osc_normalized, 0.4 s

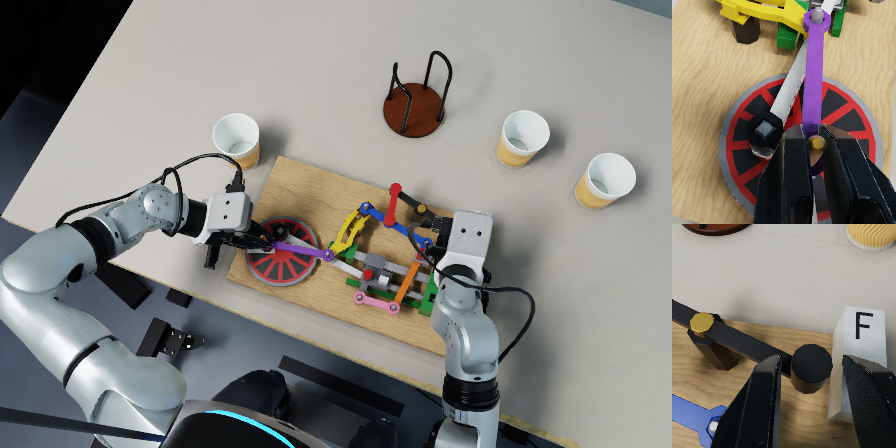R 394 -88 88, 79 20 -57, 25 -97 1, 28. L 266 159 83, 28 -77 -58, -94 -34 0, 8. Camera 61 -52 944, 30 14 -94, 43 -90 0

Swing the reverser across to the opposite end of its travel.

[0.000, 0.000, 0.000, 0.000, 0.000, 0.000, 0.32, 0.011, -0.140, 0.001, -0.003, 0.000, -0.005, 0.87]
